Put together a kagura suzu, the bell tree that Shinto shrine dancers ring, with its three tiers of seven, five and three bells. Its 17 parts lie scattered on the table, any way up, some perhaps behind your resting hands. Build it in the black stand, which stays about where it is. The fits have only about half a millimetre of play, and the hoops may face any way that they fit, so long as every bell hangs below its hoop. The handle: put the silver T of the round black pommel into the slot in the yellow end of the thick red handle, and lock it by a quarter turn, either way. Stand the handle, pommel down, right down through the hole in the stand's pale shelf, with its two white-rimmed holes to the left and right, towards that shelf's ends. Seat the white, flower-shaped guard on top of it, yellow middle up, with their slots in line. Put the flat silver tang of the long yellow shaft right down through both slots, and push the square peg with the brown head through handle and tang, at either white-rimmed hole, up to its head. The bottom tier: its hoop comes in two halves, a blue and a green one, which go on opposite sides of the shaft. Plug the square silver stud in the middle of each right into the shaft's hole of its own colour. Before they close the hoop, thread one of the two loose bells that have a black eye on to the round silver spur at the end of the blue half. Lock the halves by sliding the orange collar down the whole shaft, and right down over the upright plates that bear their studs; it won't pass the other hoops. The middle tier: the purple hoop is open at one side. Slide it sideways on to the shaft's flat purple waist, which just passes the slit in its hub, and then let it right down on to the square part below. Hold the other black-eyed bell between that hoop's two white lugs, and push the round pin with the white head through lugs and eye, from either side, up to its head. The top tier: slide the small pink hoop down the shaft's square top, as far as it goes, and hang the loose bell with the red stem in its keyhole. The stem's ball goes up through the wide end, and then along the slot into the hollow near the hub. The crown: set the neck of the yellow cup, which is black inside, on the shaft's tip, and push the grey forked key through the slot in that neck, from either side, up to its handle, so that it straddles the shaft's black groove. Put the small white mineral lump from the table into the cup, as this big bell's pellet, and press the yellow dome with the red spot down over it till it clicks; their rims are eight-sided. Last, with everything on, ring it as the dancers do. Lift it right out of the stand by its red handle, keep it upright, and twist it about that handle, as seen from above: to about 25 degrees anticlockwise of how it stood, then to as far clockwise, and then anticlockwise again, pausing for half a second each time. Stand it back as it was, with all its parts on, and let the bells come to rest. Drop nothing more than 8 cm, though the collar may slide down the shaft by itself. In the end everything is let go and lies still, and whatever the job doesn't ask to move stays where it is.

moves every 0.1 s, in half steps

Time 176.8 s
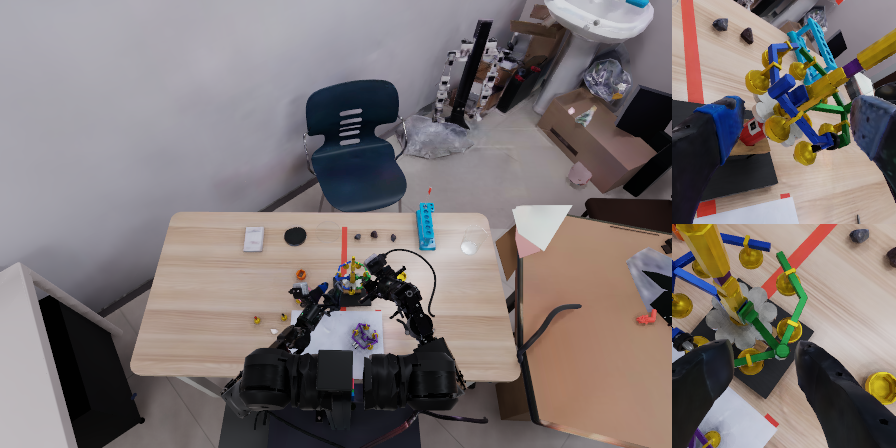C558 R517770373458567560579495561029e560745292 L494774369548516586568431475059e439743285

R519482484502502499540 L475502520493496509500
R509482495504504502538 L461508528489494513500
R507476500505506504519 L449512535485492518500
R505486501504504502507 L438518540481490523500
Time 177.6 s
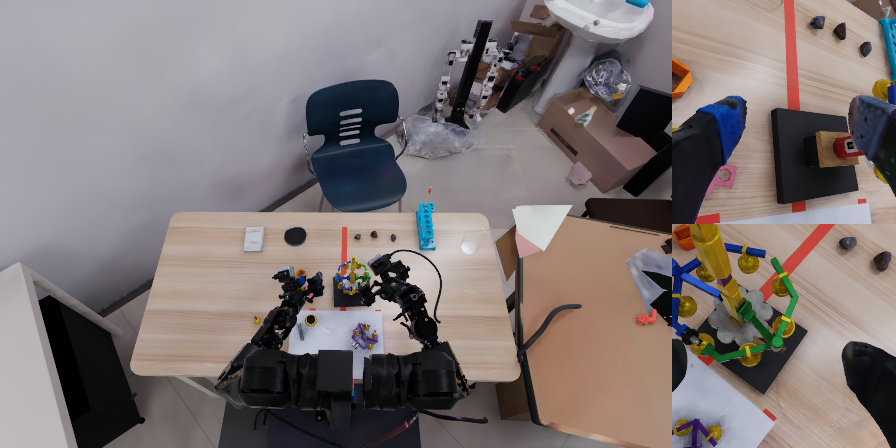C558 R519766371458565563580494560080e562744289 L476783379532547582585447498057e436741290

R503502498 L445526533477488528500
L448520534480488528500
L458520527480488528500
L467522522478488529500
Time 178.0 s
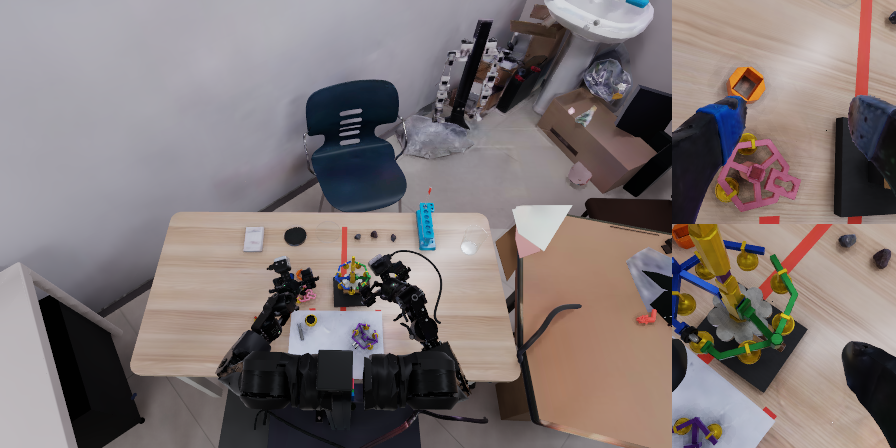C558 R519766371458565563580494559080e562744289 L466788384513565575593466513057e436740297

L481514516484490524500
L493510511490492518500
L498508504491494512500
L501504502495496510500
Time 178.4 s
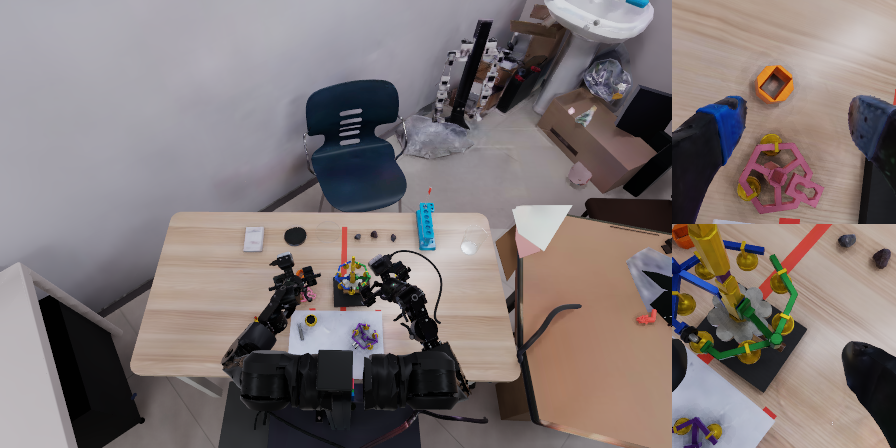C558 R519766371458565563580494559080e562744289 L465791385501572570596479520057e439740302

L500500504497498507500
L502500503498500504500
L500500504499498505500e519510500
L501502502496496509500e523512500
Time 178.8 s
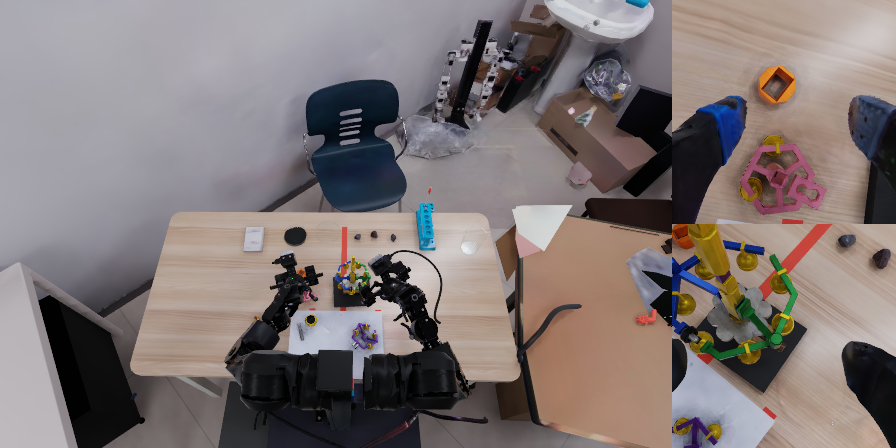C558 R519766371458565563580494559080e562744289 L465791386498573568597484520057e441741304

L506510499491490517500
L505522492484488528500
L510518501487492522500
L505514509494494513500
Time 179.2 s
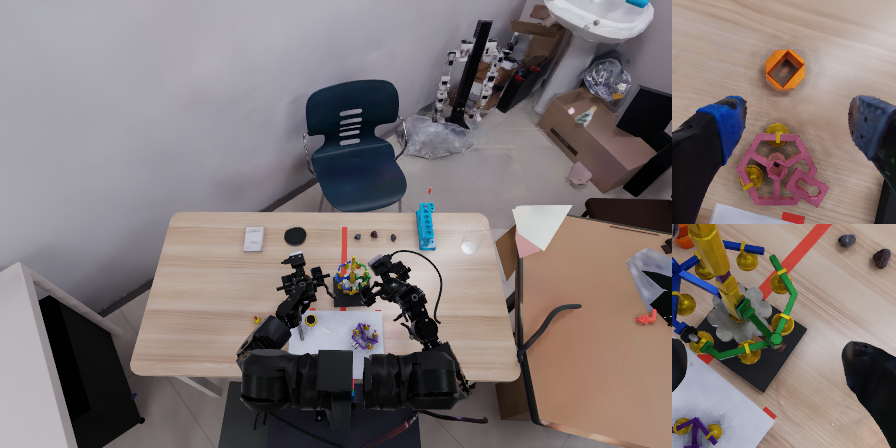C558 R519766371458565563580494559080e562744289 L467795384483577561596499528057e447742307

L497510507498496508500e531510500
L498512504e526510493
L497512507
L496520500
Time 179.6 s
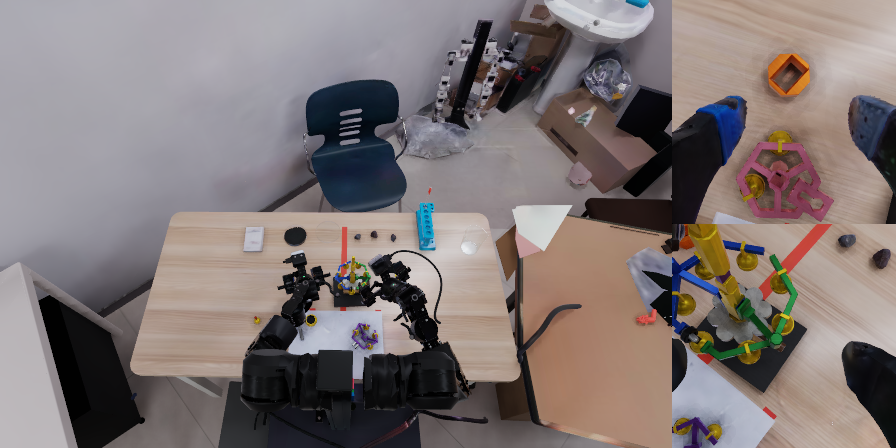C558 R519766371458565563580494559080e562744289 L466797385481577560596502529057e451743307

L496514505
L498512508
L498510508e524506497
L500504507e520506495
